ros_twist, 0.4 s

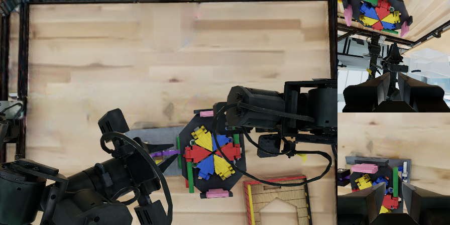R 27 -139 221, -1 26 -97, 6 -96 -26, 25. L -36 13 345, 32 -76 -57, 91 41 -3, 13. Camera 3 -4 870, 5 3 -100, 0 -100 -3

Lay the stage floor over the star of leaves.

right_twist: {linear: {x: 0.000, y: 0.000, z: 0.000}, angular: {x: 0.00, y: 0.00, z: 0.00}}
right_gripper: {position: 0.026}
left_twist: {linear: {x: 0.003, y: 0.016, z: 0.014}, angular: {x: 0.00, y: 0.00, z: 0.00}}
left_gripper: {position: 0.012}
